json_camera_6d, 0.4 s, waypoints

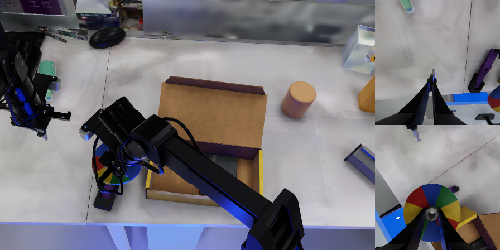R -160 74 808, -45 23 87, 56 -68 47, 25. L -347 10 837, -7 50 86, 99 17 -1, 7. Camera 857, 7 -51 -86
{"right": {"position": [-0.160, 0.074, 0.808], "rotation": [-0.699, -0.693, -0.176, 0.560, -0.683, 0.469], "gripper": 0.025}, "left": {"position": [-0.347, 0.010, 0.837], "rotation": [0.148, -0.850, 0.506, 0.986, 0.165, -0.012], "gripper": 0.007}}

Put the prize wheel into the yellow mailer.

{"right": {"position": [-0.033, 0.078, 0.824], "rotation": [-0.840, -0.381, -0.387, 0.147, -0.845, 0.514], "gripper": 0.000}, "left": {"position": [-0.347, 0.010, 0.837], "rotation": [0.148, -0.849, 0.506, 0.986, 0.165, -0.011], "gripper": 0.000}}
